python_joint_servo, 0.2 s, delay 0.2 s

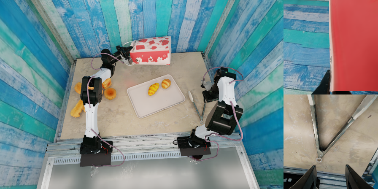R joints -25 84 69 -76 0 -37, 219 -404 136, -1 0 -100, 22 -98 -1, 34. L joints -11 134 99 49 49 76, 579 56 264, 47 -87 16, 2 -17 -98, 3. Camera -190 11 980, 49 -1 -87, -5 -100 -2
right.servo_j([-0.429, 1.467, 1.209, -1.328, 0.006, -0.645])
right.gripper.move(0.034)
left.servo_j([-0.199, 2.342, 1.723, 0.863, 0.853, 1.322])
left.gripper.move(0.003)

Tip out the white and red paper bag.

left.servo_j([-0.225, 2.503, 1.703, 1.030, 0.826, 1.633])
left.gripper.move(0.000)
